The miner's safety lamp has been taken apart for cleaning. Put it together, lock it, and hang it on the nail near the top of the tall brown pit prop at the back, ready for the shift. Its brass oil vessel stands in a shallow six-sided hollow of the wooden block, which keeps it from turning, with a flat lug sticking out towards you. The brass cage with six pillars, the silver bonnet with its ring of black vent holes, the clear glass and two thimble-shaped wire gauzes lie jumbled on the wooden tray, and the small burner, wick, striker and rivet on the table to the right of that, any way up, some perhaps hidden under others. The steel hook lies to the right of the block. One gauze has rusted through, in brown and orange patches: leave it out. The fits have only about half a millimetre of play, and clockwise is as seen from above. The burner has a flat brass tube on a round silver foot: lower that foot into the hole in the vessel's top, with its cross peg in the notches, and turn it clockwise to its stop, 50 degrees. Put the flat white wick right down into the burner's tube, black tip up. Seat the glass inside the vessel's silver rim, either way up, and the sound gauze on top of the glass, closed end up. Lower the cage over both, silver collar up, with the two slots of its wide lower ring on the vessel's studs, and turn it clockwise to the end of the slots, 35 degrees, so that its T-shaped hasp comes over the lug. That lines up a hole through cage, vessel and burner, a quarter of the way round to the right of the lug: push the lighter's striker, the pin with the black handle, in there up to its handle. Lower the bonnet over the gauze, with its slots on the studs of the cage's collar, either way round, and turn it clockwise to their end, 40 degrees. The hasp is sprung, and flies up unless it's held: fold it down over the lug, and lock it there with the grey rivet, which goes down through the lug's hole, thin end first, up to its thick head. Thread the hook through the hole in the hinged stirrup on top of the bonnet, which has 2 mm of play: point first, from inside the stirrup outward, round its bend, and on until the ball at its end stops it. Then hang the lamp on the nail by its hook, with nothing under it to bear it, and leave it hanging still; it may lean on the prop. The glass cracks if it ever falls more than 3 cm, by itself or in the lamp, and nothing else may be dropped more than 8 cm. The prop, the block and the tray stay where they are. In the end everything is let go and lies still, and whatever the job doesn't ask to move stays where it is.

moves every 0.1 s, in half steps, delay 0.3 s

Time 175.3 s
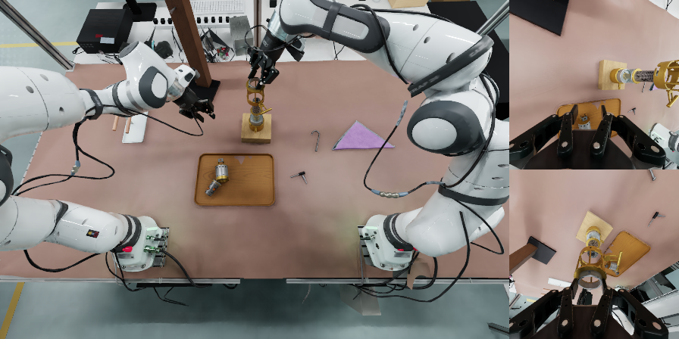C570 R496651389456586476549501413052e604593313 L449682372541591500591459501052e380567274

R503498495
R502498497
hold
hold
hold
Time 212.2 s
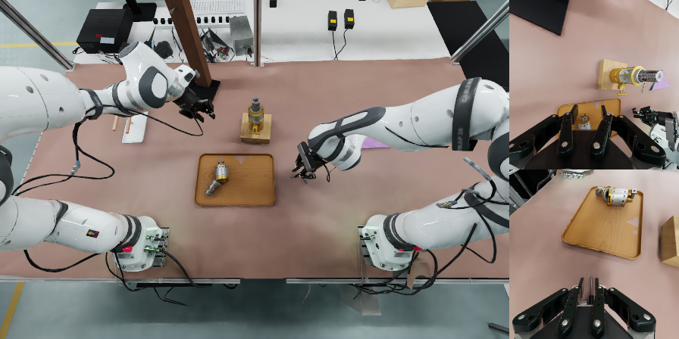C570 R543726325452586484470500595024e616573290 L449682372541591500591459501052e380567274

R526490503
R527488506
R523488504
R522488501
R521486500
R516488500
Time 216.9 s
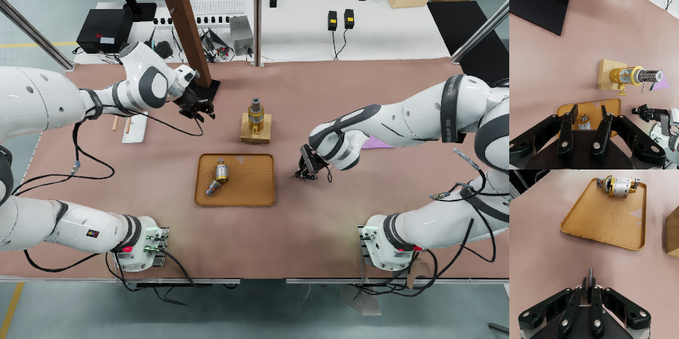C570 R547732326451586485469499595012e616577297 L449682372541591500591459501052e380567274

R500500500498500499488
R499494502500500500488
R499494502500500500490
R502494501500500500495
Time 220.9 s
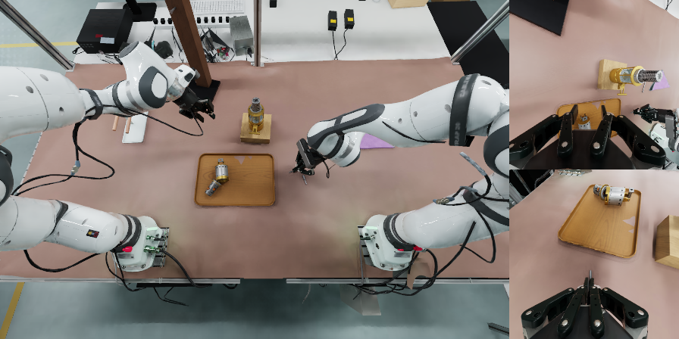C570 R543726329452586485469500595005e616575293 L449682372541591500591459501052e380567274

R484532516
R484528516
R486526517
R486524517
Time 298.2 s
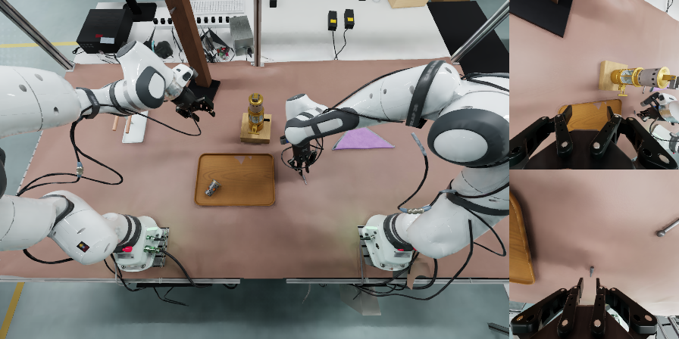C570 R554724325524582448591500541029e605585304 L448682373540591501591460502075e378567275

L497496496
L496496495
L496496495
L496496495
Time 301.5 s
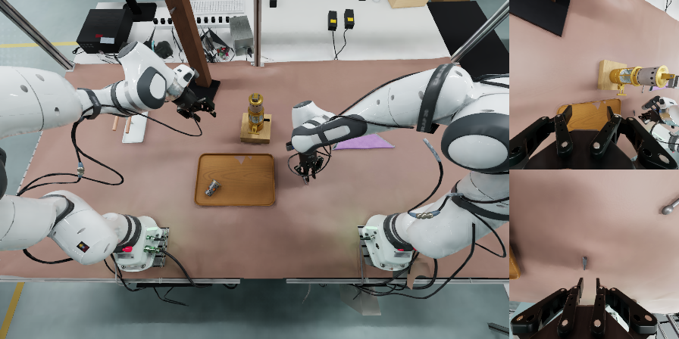C570 R562724318525581448591499542029e608581300 L449681372541591501591459501075e378567274

R511488476
R508484482
R503484486
R504482489
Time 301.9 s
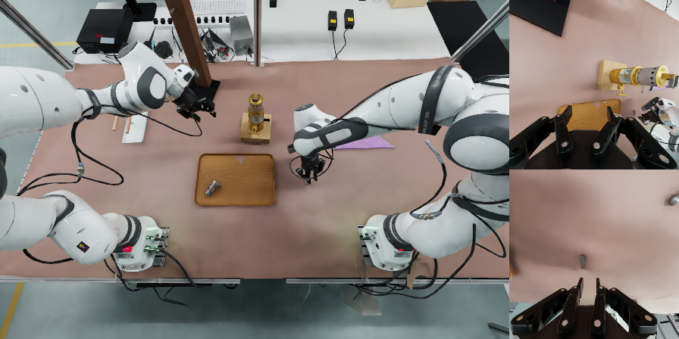C570 R564726315526581448591499542029e608580299 L449681372541591501591459501075e378567274

R503482490
R504482489
R503484490
R504488493
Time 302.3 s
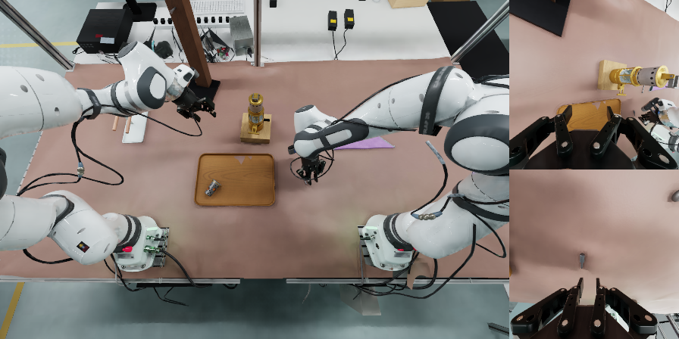C570 R564726314526581448590499543029e608580298 L449681372541591501591459501075e378567274

R502492497
hold
hold
R497506501
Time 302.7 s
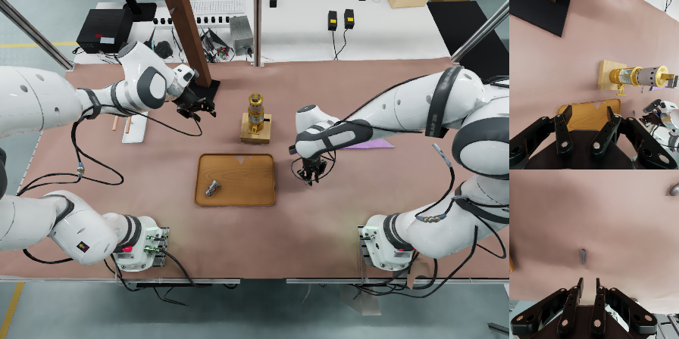C570 R564724313525582448591499542029e609578296 L449681372541591501591459501075e378567274

R497506501
R497506501
R497506501
R497506501
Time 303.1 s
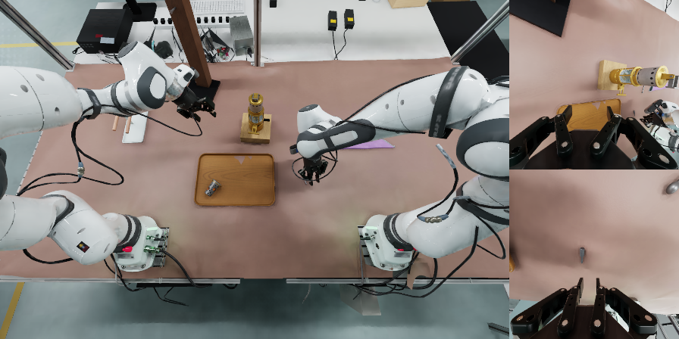C570 R565723313524582448591499542029e610578296 L449682372541591501591459501075e378567274

R497506501
R497506501
R497504501
R496504503
R496502503
R495500504
R495498504
R496498503
hold
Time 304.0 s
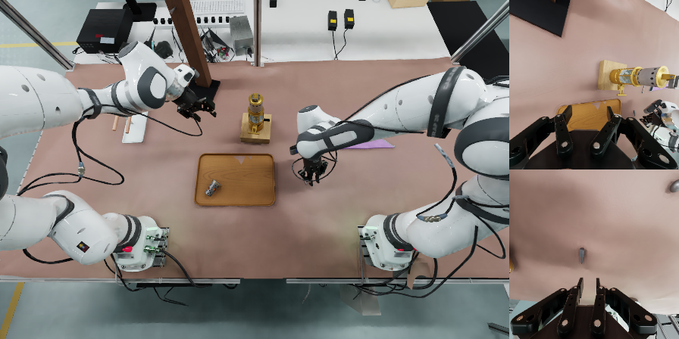C570 R565724313524582448591500542029e610578296 L449682372541591501591459501075e378567275

hold
hold
hold
R518490480
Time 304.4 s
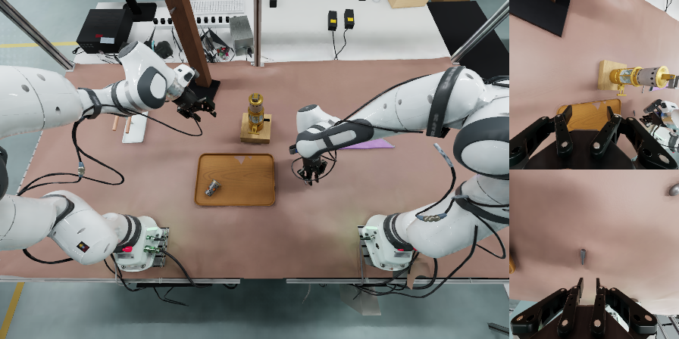C570 R564724313524582448591500542029e610578296 L449682372541591501591459501075e378567275

R532482467
R543476455
R544472458
R544476462
R541482468
R537490470
R535496474
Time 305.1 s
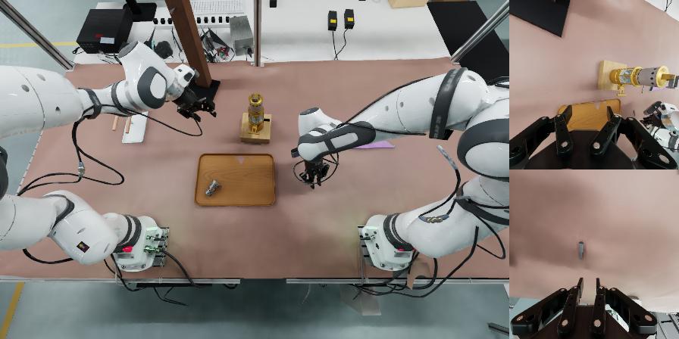C570 R567723308525581446591500542029e611577294 L449682372541591501591459501075e378567275

R530498478
R527498481
R526498482505500503500
R524496481505500503500
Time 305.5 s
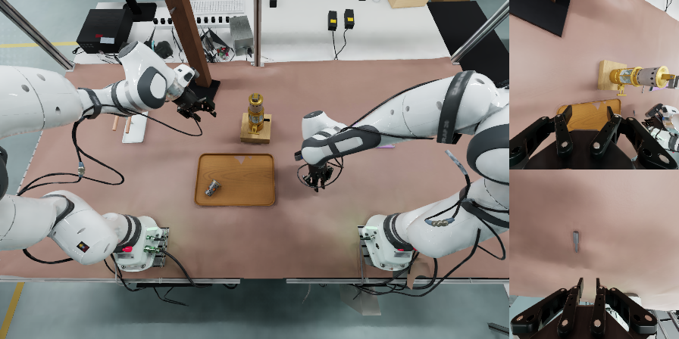C570 R570723305526580446591500542029e612576292 L449682372541591501591459501075e378567275

R522494485505500503500
R519492490507500504500
R516490495507500504500
R514488496507500504500
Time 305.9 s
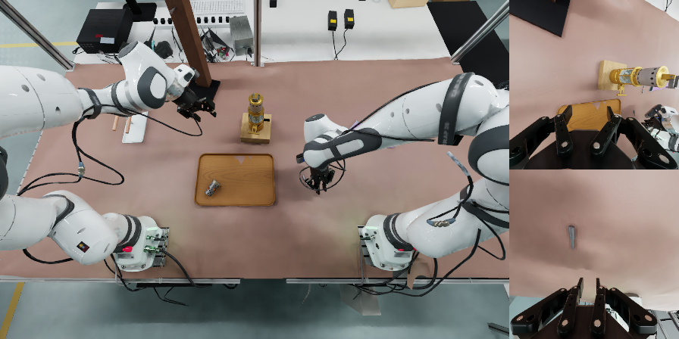C570 R573725303526580445591500542029e612575292 L449682372541591501591459501075e378567275

R514488496505500503500
R514488496505502503500
R513490498505502503500
R510490499
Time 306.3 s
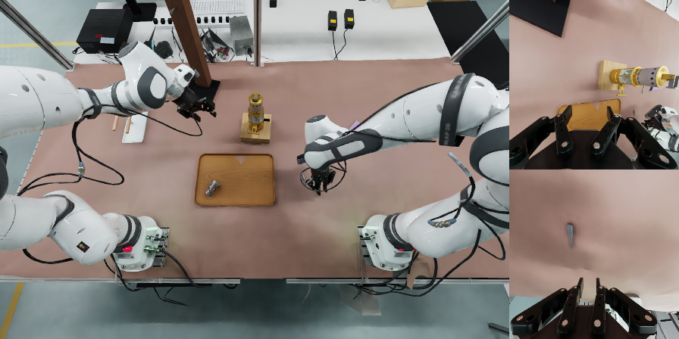C570 R573725302525580446590500543029e613575291 L449682372541591501591459501075e378567275

R504494500
hold
hold
R496504500
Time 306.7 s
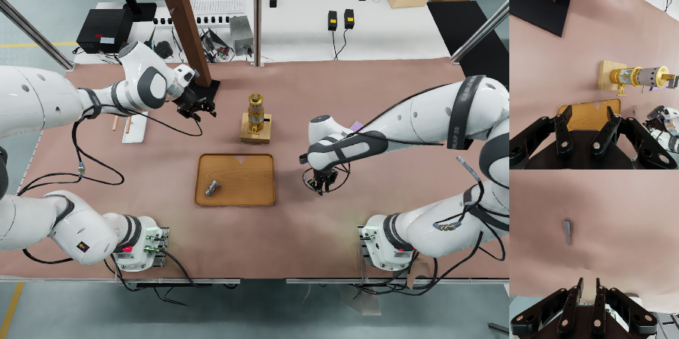C570 R575723302524582448591500542029e614573288 L449682372541591501591459501075e378567275

R496504500
R496504500
R497504501
R497504501
R497504501
R497504501
R497504501
R494502506490486501500
R491496511482474504500
R490492515474464506500
R491490520469458506500
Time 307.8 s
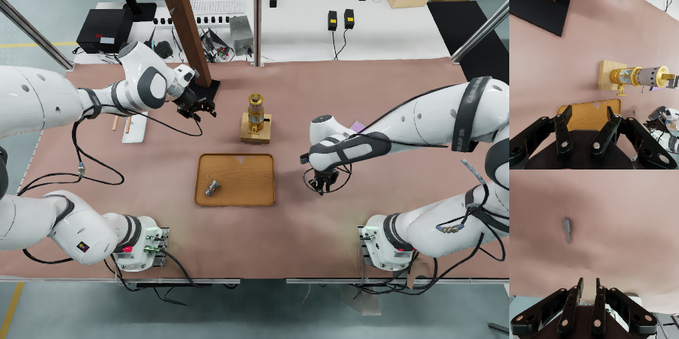C570 R575723302524582448591501542029e614573287 L449682372541591501591459501075e378567275

R494490527469456506500
R498492529471454507500
R503496527465432531500
R507498520457410556500
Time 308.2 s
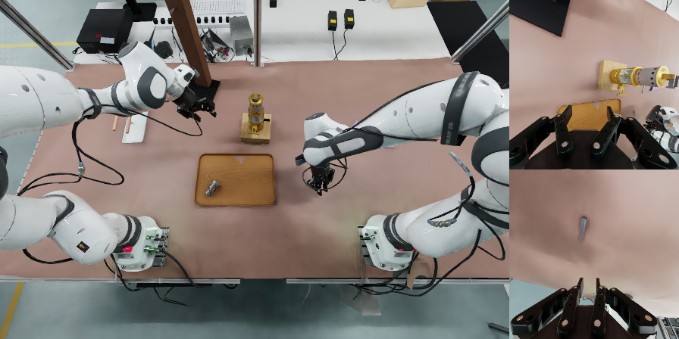C570 R572722302527577442583512555029e612575292 L449682372541591501591459501075e378567275

R514498517452394574500
R516496516452386583500
R514492519458406564500
R510488524465428542500
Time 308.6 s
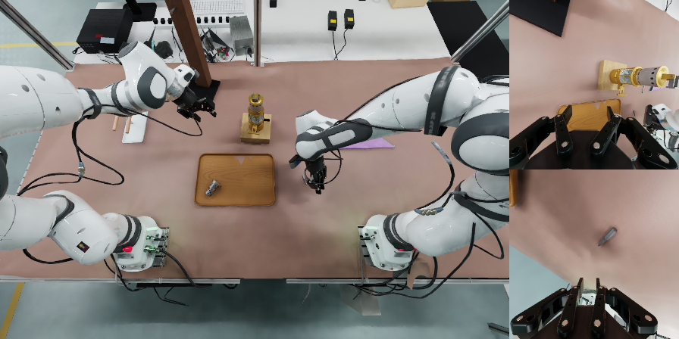C570 R570722303531572438547545576029e610580299 L449682372541591501591459501075e378567275

R505488528469444526500
R500490532470452520500
R499494534473454519500
R499496534475456520500
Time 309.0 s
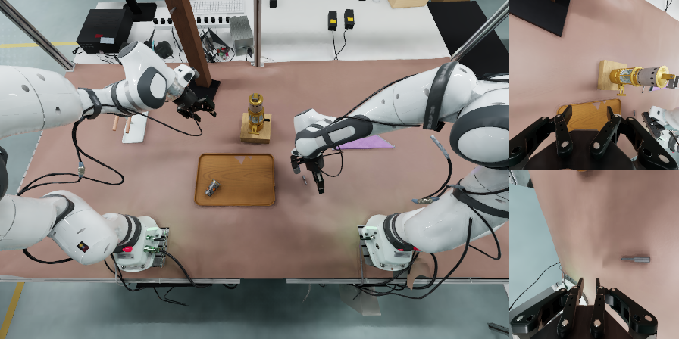C570 R570720304534569436498568573029e611582303 L449682372541591501591459501075e378567275

R499496534477458521500
R501496535478458522500
R500496537482458524500
R500496537484460528500
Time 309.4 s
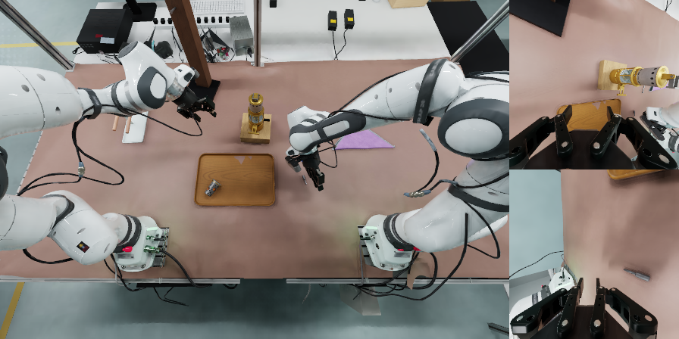C570 R568719306536566434476575562029e610585308 L449682372541591501591459501075e378567275

R500496537486460529500
R503496536488460530500
R503496536491460532500
R502498533493460533500
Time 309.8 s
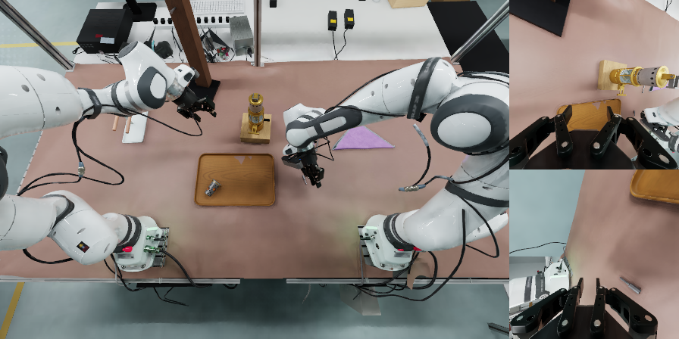C570 R565719310537565434451574546029e611588312 L449682372541591501591459501075e378567275

R501502535498460533500
R498506536499462534500
R498508536503462536500
R498508536503462536500
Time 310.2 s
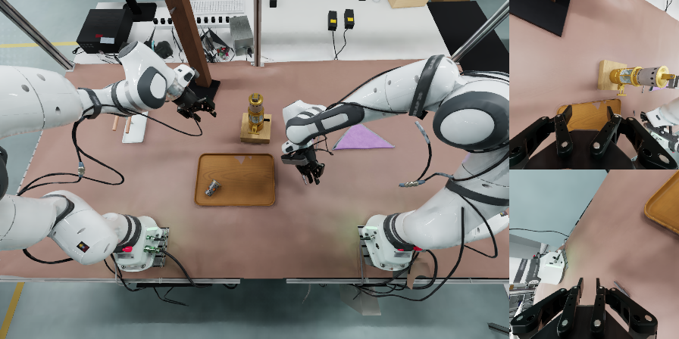C570 R563718313534568435430565530029e612588313 L449682372541591501591459501075e378567275

R502508533507462536500
R506508531508462534500
R510508528511462534500
R511506529513460535500
